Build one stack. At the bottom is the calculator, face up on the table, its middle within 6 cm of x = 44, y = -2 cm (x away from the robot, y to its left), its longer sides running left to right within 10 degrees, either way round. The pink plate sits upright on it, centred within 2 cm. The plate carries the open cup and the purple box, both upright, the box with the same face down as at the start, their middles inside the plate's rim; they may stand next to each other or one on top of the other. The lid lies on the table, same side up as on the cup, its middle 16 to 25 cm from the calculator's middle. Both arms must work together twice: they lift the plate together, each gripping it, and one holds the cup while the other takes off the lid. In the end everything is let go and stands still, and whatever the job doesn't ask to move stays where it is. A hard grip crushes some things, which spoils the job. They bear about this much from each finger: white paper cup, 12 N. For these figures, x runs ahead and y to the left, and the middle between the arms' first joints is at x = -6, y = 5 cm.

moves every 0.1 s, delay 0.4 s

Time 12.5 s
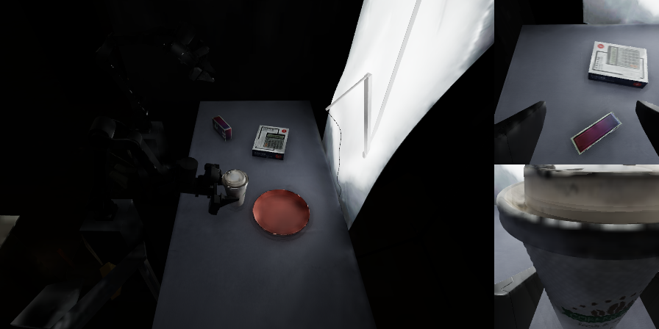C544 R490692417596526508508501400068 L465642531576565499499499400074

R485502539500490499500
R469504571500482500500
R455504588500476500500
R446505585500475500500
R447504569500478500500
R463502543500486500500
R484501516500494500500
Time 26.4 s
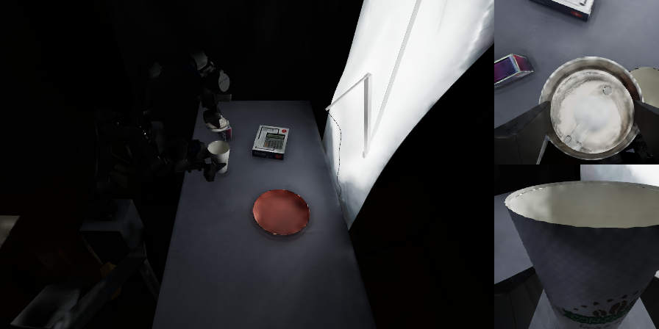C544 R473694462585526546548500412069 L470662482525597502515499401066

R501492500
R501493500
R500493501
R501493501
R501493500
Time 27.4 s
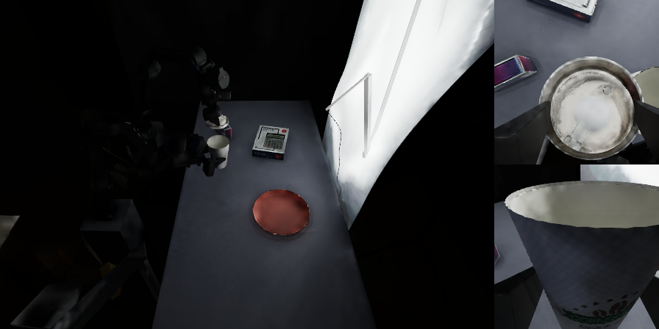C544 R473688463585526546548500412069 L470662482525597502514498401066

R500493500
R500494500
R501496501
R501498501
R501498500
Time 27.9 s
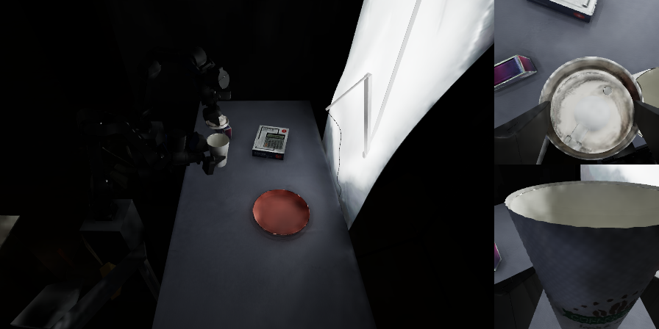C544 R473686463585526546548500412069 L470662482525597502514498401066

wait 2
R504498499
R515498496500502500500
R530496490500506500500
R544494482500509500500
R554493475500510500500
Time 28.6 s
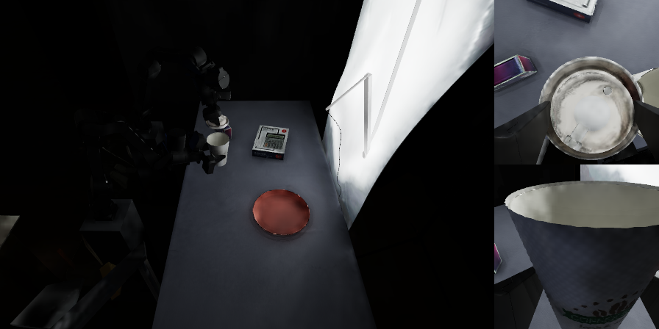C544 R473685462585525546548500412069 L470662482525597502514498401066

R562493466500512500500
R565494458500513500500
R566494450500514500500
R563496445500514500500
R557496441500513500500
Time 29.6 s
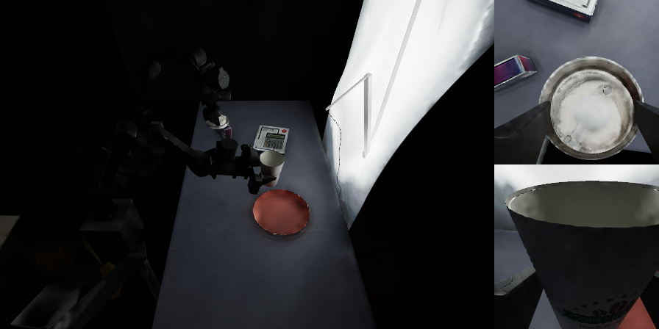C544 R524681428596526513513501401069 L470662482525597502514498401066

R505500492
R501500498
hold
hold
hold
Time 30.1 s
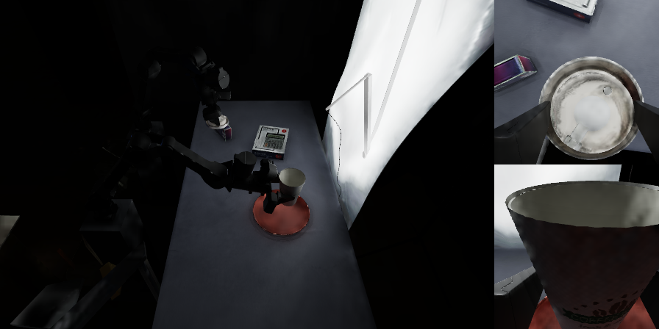C544 R536682408597526501501501400069 L470662482525597502514498401066

L500502499
L500510498501499500500
L500519496501497500500
L499529496500495500500
L496537498500494500500
L493543499500494501500
L490545501500494501500
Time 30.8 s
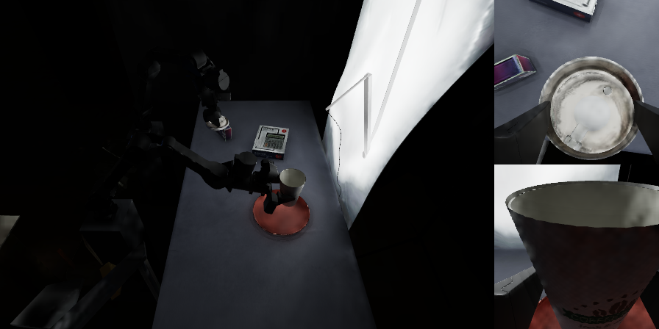C544 R536682408597526501501501400069 L470664482525597503515499401066

L487546503500493500500
L484544504499494500500
L483540506500494500500
L483534507500495500500
L486525506500496500500
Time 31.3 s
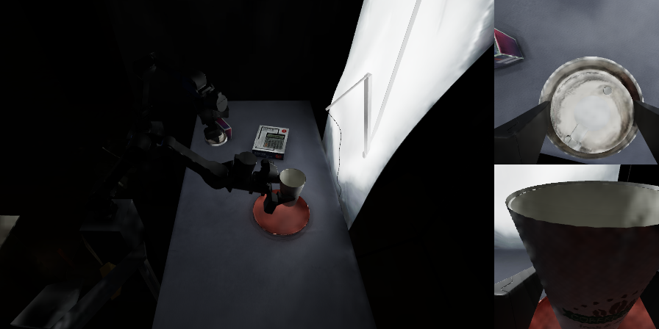C544 R536682408597526501501501400069 L467684481524597505525499403066

L491515505
L496506502
hold
hold
hold
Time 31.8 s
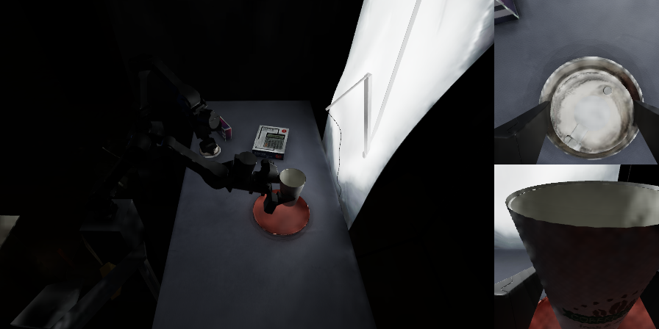C544 R536682408597526501501501400069 L459701484524597507533499406066

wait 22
R500506500 L501502500
R500512500 L501505500
R500516500 L500507500
R501516500 L500508501
R501512499 L499506500
R500512499 L500505500
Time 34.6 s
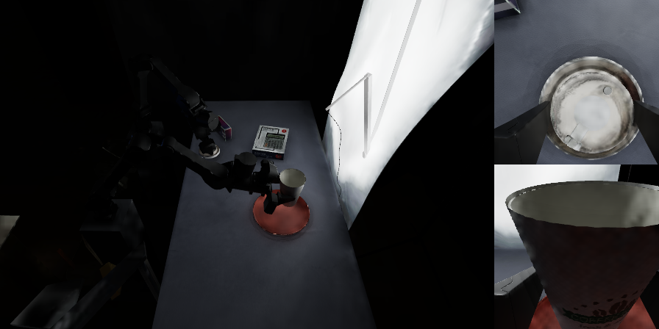C544 R536683408597526501501501400069 L459702485524597507534499406066

R500514500 L499507500
R500515500 L500507500
R501515500 L499507500
R500513500 L500505500
R501508500 L500506500
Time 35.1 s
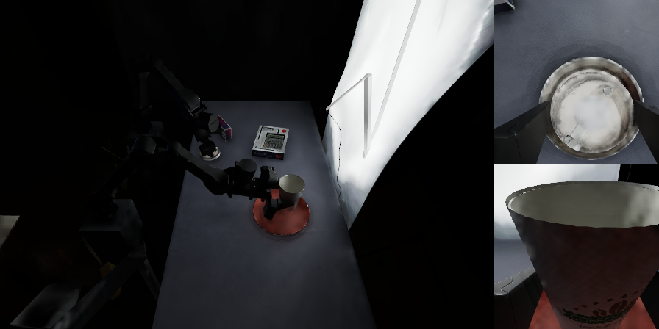C544 R536690408597526501501501400069 L459704485524597507534499406066

R500506499 L500506500
R500504500500500500517 L499505500500500500514
R500502499500500500517 L499502500500500500510
R500500500500500500509
hold
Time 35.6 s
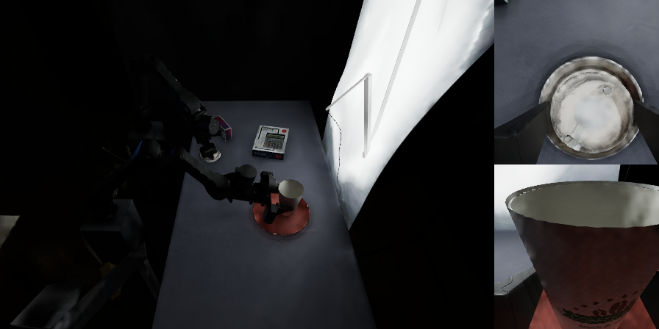C544 R536695408597526501501501400069 L459707485524597507534499406066

hold
hold
hold
hold
R487492500 L500492500
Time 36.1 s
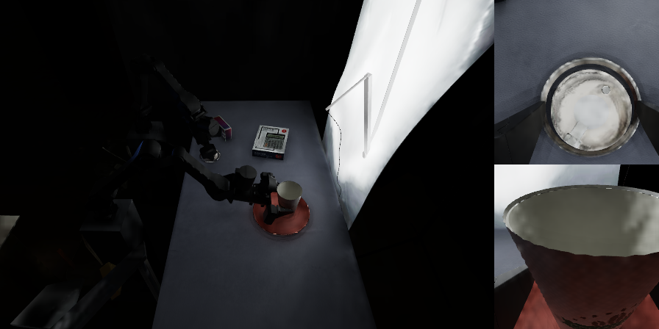C544 R536696408597526501501501400086 L459708485524597507534499406075

R473484500 L500485501
R475485499 L501485500
R484489499 L500490500
R487493499 L500493500
R487492499 L500493499
R487492500 L501493499
R488492500 L500493500
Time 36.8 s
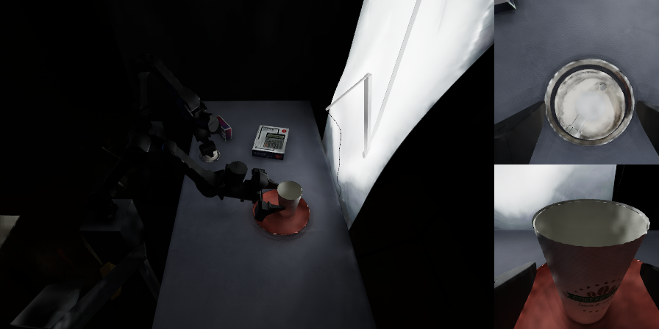C544 R529691408597526501501501400086 L458704485524597508534499406075

R489494500 L499493500
R490494500 L500494500
R493495500 L500496500
R495499500500500506495 L500494500500500500495
R496500500499500511495 L500492500500500500495
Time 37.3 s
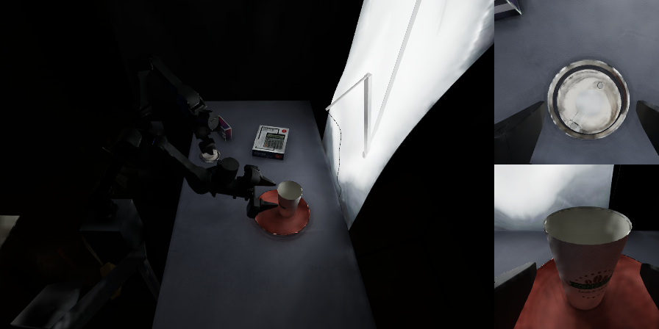C544 R523687408597526501501501400086 L458701485524597508534499406075

R497498500499500511495 L500492500500500500495
R497498500500500510495 L500492500500500500495
R497498500500500510495 L500493500500500500495
R497499500500500510495 L500493499499500500496
R498499499500500508495 L500494499499500500495
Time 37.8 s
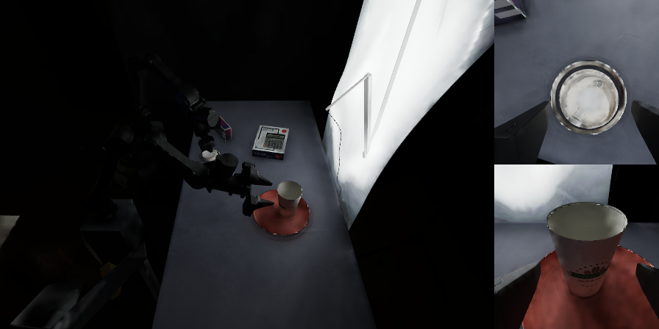C544 R519686408594535501501501400080 L458698485524597508534499406068

R498499500500500508495 L500494499500501500495
R498499500500500507495 L500494500500500499495
R498499500500500507495 L500495500500500499495
R498499500500500507495 L500495500
R498499501500500507495 L500494499
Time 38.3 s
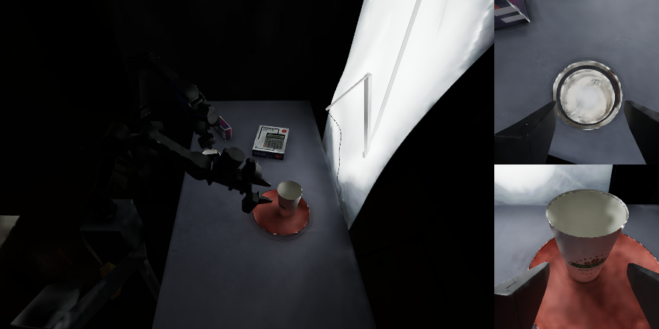C544 R518685408587550501501501400066 L458695485524597507534499406056

R498500499500500505495 L500496500
R498500500500500505495 L501496499500500500495
R499500500500500506495 L500496500500500500495
R498500499500500507495 L500495500500500500495
R498500500500500507495 L500496500500500500496
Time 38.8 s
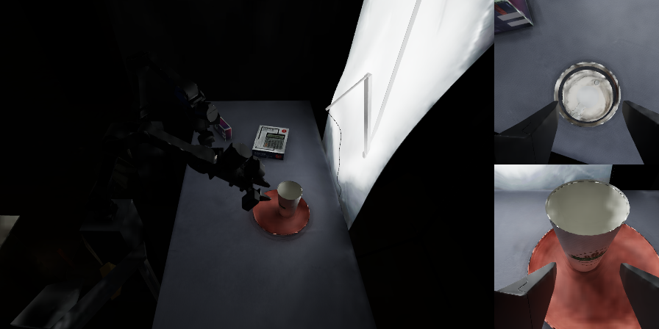C544 R517685408580560501501501400054 L458692485524597508534499406052

R498500500500500507495 L500494500500500500495
R499499499500500505500 L500496500
L500498499
hold
hold
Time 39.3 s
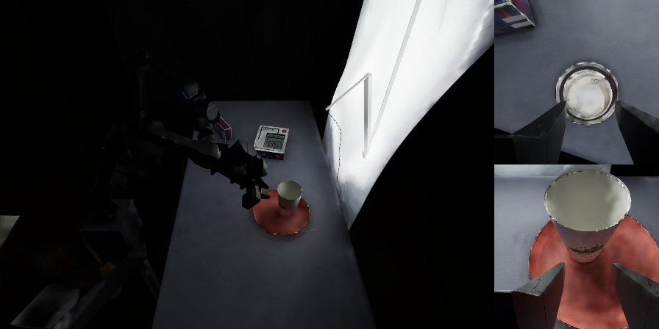C544 R516685408574567501500501400039 L458691485524597508534499406040

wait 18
L506501500498498500500
L524501499492492499500
L550502500484484497500
L573502506477478495500
L589501517472475493500
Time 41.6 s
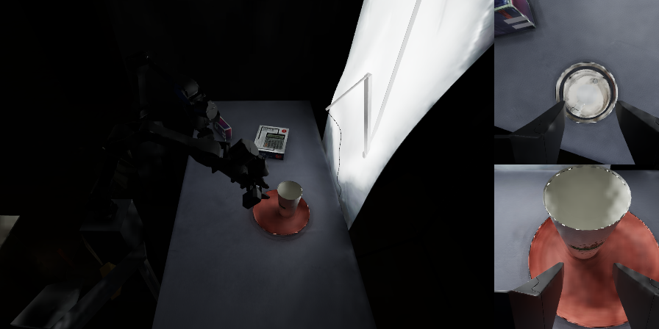C544 R515685408571571501500501400040 L459690485524597508534499406041

L599500533470473491500
L602498549470474489500
L595496564471476487500
L581495572474479487500
L562495570479483488500
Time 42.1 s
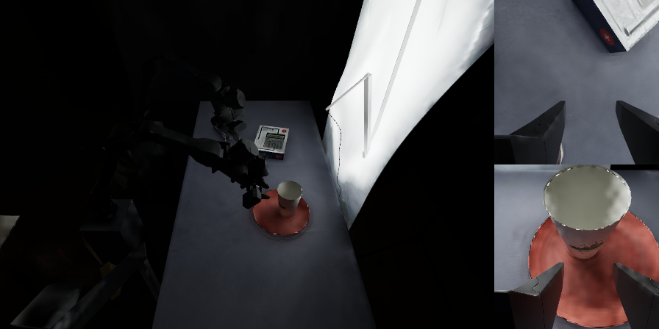C544 R515685408571571501500501400040 L491691489533593484561466429041

L543495559485488491500
L524497537491494494500
L509499514496498497500
L502500501
L499501498
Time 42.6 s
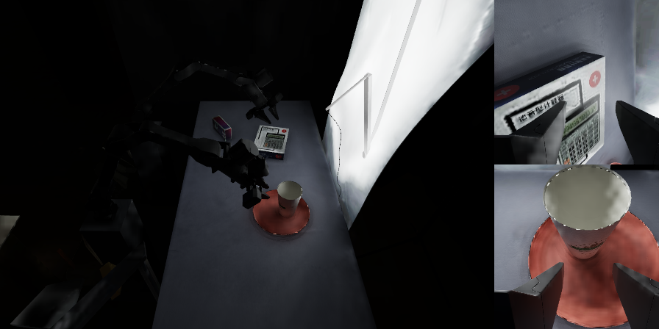C544 R515685408571571501500501400040 L531690522561572466569431479041

hold
hold
hold
hold
hold
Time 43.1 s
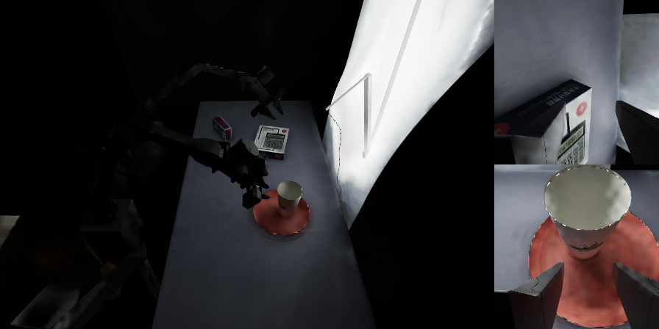C544 R515685408571571501500501400040 L535690528565567464567427485041

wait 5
R499485500
R499469500
R498461500
R499462500
R499478500
R499492500
hold
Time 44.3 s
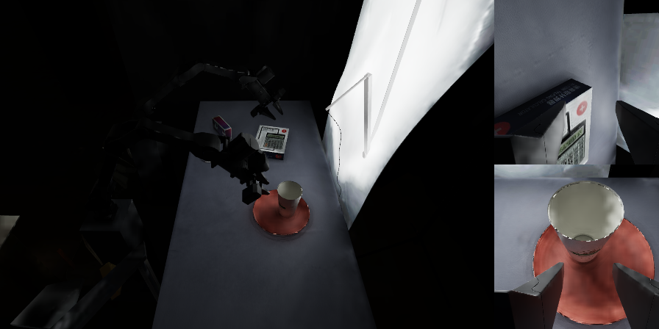C544 R515677408571571501500501400040 L535690528565567464567427485041

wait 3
R505505513499497500500
R518519546497488500500
R528532587496477499500
R526545618494469498500
R515551627494468498500
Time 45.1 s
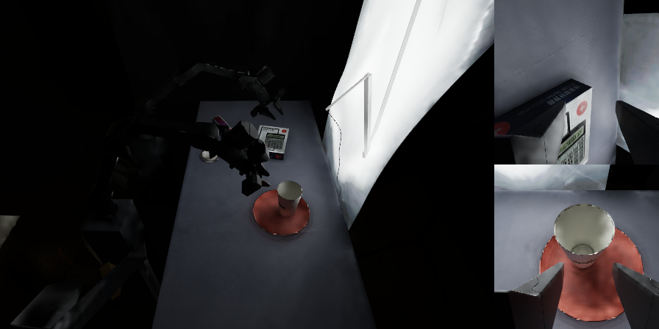C544 R515670409571571501501501400040 L535690528565567464567427485041

R502547613495472498500
R496532573497482499500
R499511529499493499500
R501500504
R502498499
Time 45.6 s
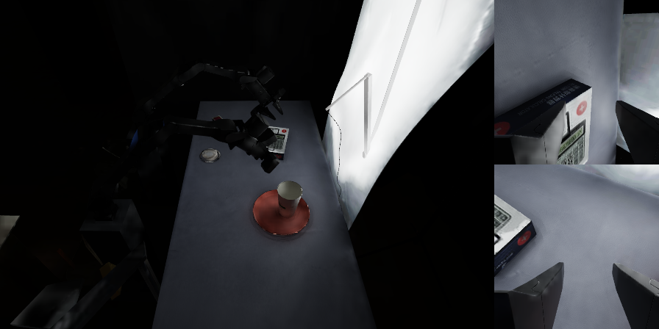C544 R524691457566571525543492410040 L535690528565567464567427485041

hold
hold
hold
hold
hold
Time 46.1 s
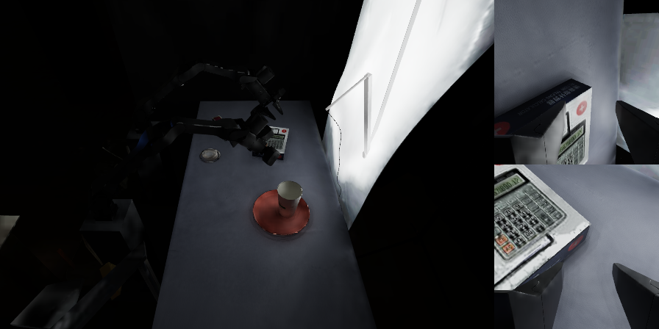C544 R523696470563571532553491416040 L535690528565567464567427485041

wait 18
R498503501500500500495 L501506500500500502495
R496506503500501500495 L501513498500500505495
R495506505500501500490 L500515496500500506490
R496506506500501500490 L500516496500500506490
R497506504500501500495 L500514497500500505490
R496505504500501500490 L500512497500501504490
R497505503500501500490 L500510498500501503490
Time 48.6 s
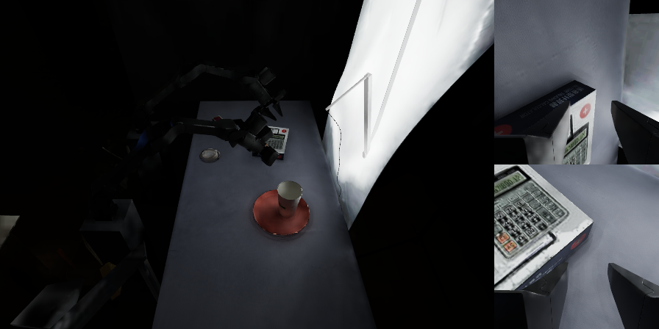C544 R523698471563571531552491415032 L536692528562569464570430485033

R499504503500500499492 L500510497501500502494
R500506503 L500509497500500501495
R501507503500500500494 L500508497
R500508503 L499509498500500500505
R500507502 L499509498
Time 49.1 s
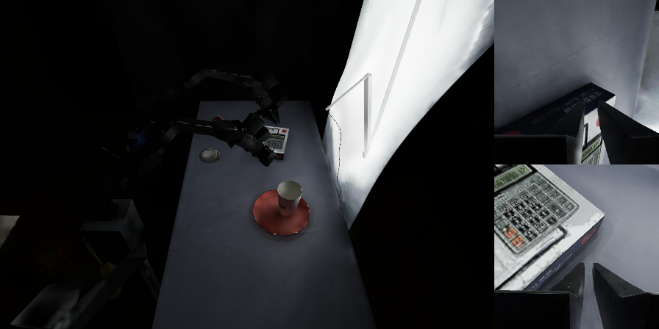C544 R521700473564571530551491414010 L535698527557574464574435485008

R500506503500500500506 L499506499
R500505501500500500505 L500505498500500501505
R501505502500500500505 L500505498500500500505
R501504502501500500505 L500505499500500500505
R500503502500500500505 L499504499500500500505
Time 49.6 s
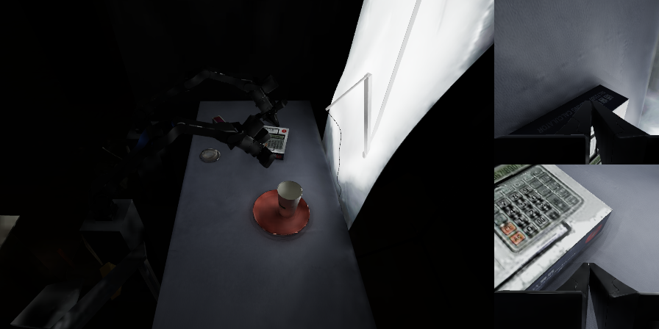C544 R521703474564571530551490414000 L535702525557574464574435484001

R500502503500500500505 L499502498500500501505
R500500505500500500505 L499502497500500501505
R500501505500500500505 L499501495500500500505
R501500504500500500505 L499502495500500500505
R501500505500499500505 L498502495500500500505
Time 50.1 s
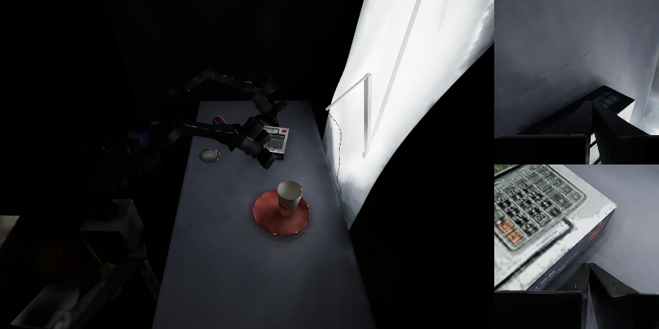C544 R522705474564570530551490414001 L535703525557574464574435484001

R501500504500500500505 L498503494500500501505
R500500505500500500505 L498503494500500501505
R501500504500500500505 L498502495500501500505
R500500504501499500505 L498503495500501501505
R499501503500499501505 L498504495499501501505
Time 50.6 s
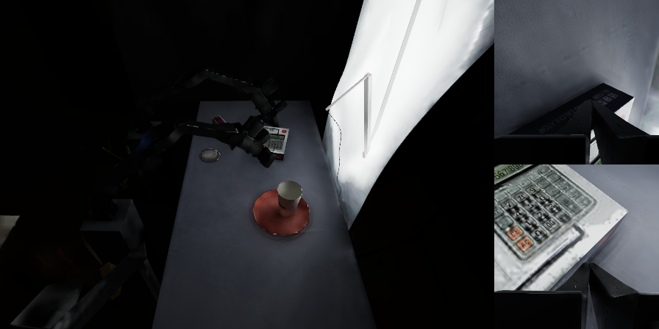C544 R522705476564571530551490414001 L535703523558574465574435484001

R498500504500499500505 L499502495499501501505
R499499504501499500505 L499503495500501501505
R498501504501499500505 L499502496500501500505
R499499503500500500505 L499501496500501500505
R498500503500500500505 L499503496499501501505
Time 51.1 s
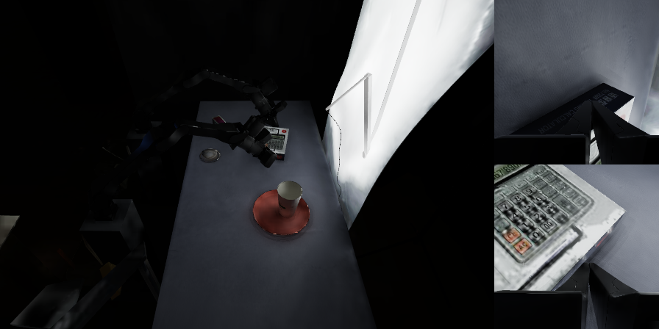C544 R523705476564571529550490414000 L535703523558574466574435485001

R499500503500499500505 L499502496499501501505
R499500503500499500505 L499502496499501501505
R499499504500499500505 L499502497500500500505
R499499504501499500505 L499502497500500500505
R499500503501499500505 L499503496500501501505
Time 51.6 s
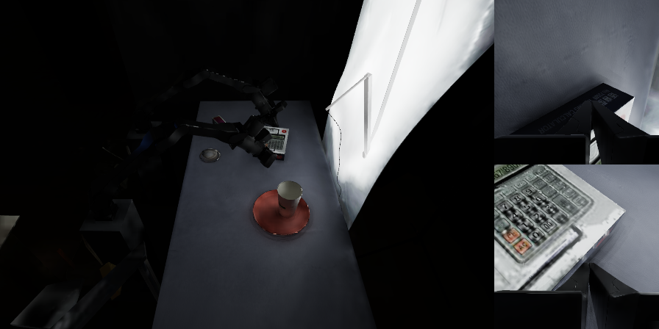C544 R523705476565571528549490414000 L535703523558574466574435485001

R498499503500499500505 L499503496499501501505
R499500503500499500505 L499502496499501501505
R498501504500499501505 L499503496499501501505
R499499503500499500505 L499502497500501500505
R499499503501499500505 L499501497500501500505
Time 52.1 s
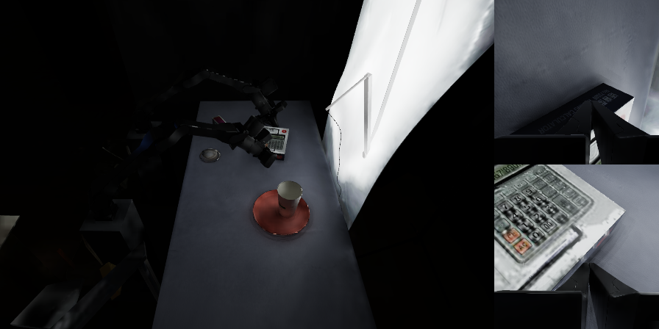C544 R523705476565570529549490414000 L535703523558574466574435485001

R499499503501499500505 L499502497500500501505
R499500504500499500505 L499502497499500501505
R498500504500499500505 L499502496499501501505
R498499503500500500505 L498503496499501501505
R499500504500499500505 L499501497500501500505
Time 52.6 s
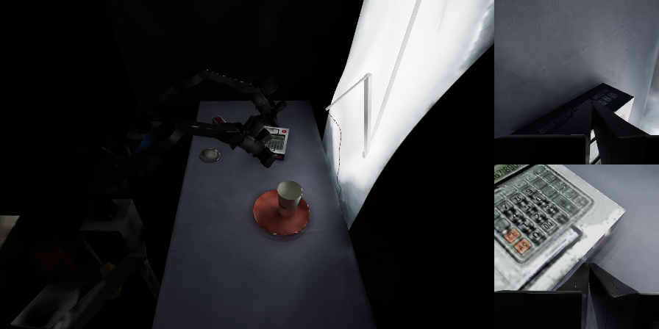C544 R523705476565571529550490414000 L535703523558574466574434485001

R499500503500499500505 L499502497500501500505
R499500503500499500505 L499503497500501501505
R498499503501499500505 L499502496499500501505
R499499504500499500505 L499501495499500500505
R499501505500499501505 L499503494500501500505
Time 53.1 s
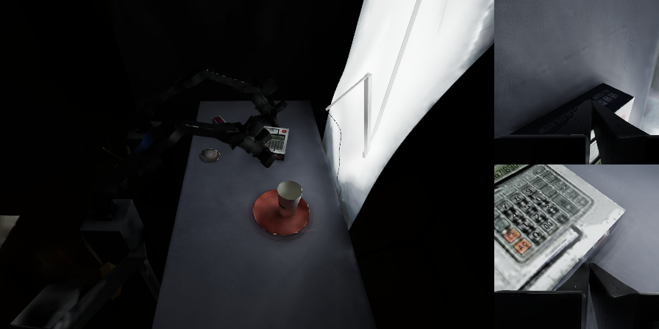C544 R523705476565571529549490414000 L535703523558574466574435485001

R498499499500499500505 L496503489500500501505
R496499494501498500505 L494502484499500501505
R495500490500497500505 L492503482499500501505
R495500490500497500505 L492503481499499501505
R495500490500497500505 L492503481499499501505
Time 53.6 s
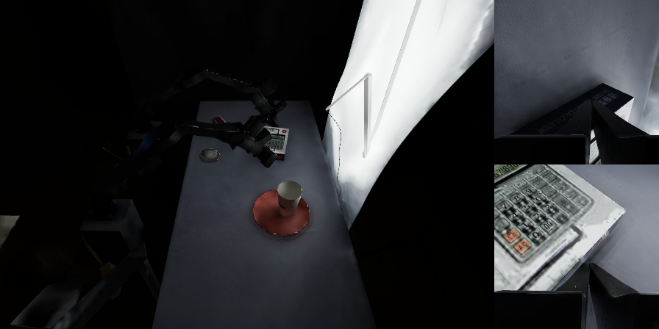C544 R523705476564571529549490414000 L535703523559574467574434485001

R496499490500498500505 L492503480
R495499491500498500506 L491503481499500501500
R495499492500497500506 L491502481
R494500491501497500506 L491503482499499501500
R494498492501497499506 L490503481
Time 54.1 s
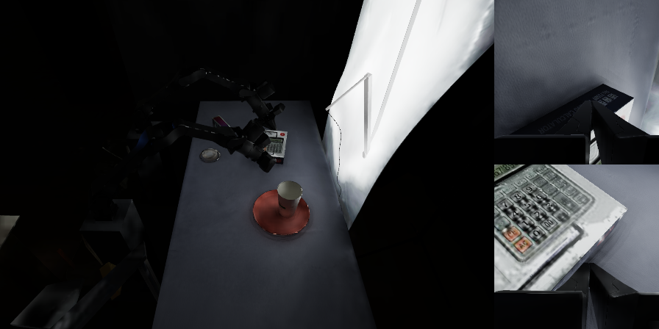C544 R521706469563571530552490415000 L532703517560574468574435487001

R494498491500497499505 L490503483499499501500
R494499492500497500505 L490503482
R494500491500497500506 L491502482499499500500
R494498492501497500506 L491503482
R493498492500497500506 L490503482500500501500
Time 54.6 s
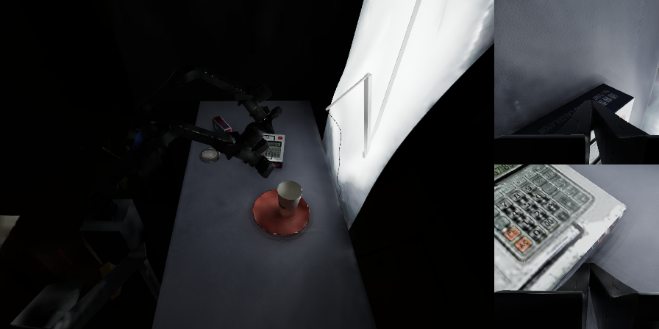C544 R519706463563571532553490416000 L529703511560574470575435489001

R493500492500497500505 L489503482500500501500
R493499493500497500505 L489502482499500501500
R493498492501497500506 L490502483499499501500
R493499492501497500506 L489502482
R493499492500497499506 L489501482499500500500
